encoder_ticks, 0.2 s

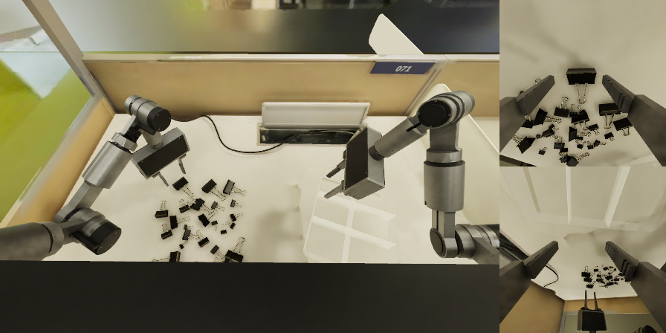R joints 140 -77 -101 -92 45 126 136, 470 -224 148, 9 30 -95, -96 28 0, 65. L joints -123 -94 121 -82 -15 112 -80, 555 274 55, 0 0 -100, 72 -70 0, 66. Torso joints 655. Base. Head 0 54. Camera 147 -1 695, 58 2 -82, 1 -100 -1
3639,1171,896,998,2557,3482,3600,65,650,981,3422,1114,1882,3324,1143,66,655,0,0,2048,2048,2665

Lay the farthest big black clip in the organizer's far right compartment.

3639,1171,896,998,2557,3482,3600,65,659,986,3426,1107,1881,3319,1130,65,655,0,0,2048,2048,2665
